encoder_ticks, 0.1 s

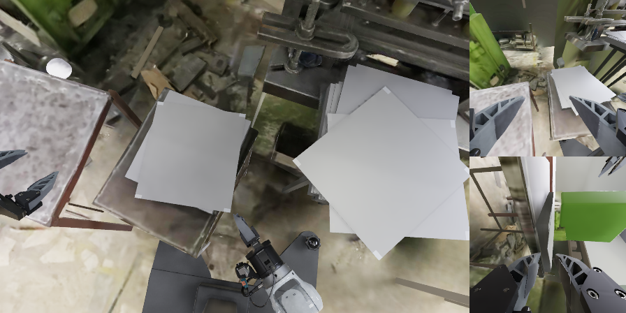R joints -102 -75 61 -68 -93 -14 -37, 344 -2 33, 70 70 -12, 8 8 99, 28. L joints 107 -70 -138 -113 9 38 -75, 357 412 255, 76 -28 -59, -36 -93 -1, 79. Camera 297 -1 837, 25 5 -97, 18 -98 0
892,1196,2746,1277,994,1886,1631,28,3266,1248,475,759,2156,2475,1197,79

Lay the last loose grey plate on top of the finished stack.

911,1181,2741,1291,992,1887,1642,26,3266,1248,475,759,2156,2475,1197,79
